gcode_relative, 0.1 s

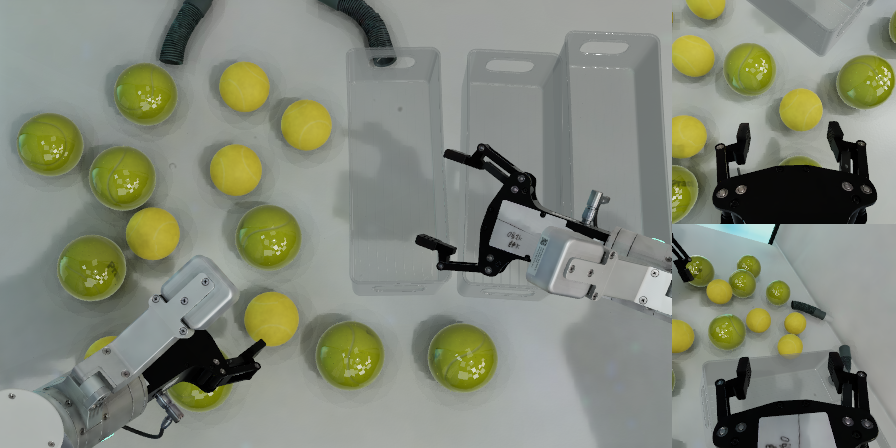R 526 -93 180, 44 87 -23, 84 -31 45, 70. L 438 108 104, 49 -47 -73, -73 -68 -5, 70. Camera 304 -2 867, 28 1 -96, -1 -100 -1

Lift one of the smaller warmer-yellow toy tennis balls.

T1 G91 G1 X-1.7 Y12.7 Z2.4 A-3.6 B-0.2 C5.2 S69.8
T2 G91 G1 X0.2 Y0.0 Z-6.6 A1.2 B1.4 C-0.5 S69.8
